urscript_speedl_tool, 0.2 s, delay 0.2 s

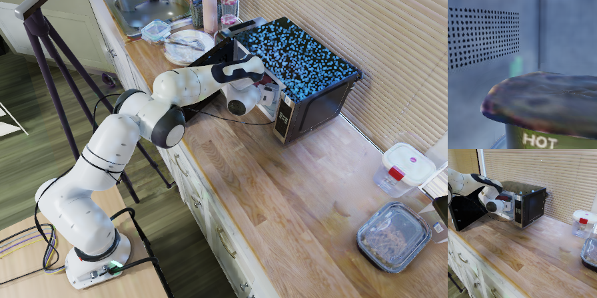R 194 896 1021, 44 30 84, 89 0 -46, 84. Camera 983, 0 82 57, 100 0 0

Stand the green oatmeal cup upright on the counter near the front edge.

speedl(in_tool([0.001, 0.000, 0.000, 0.00, -0.03, -0.02]), a=5)
rq_move(20)
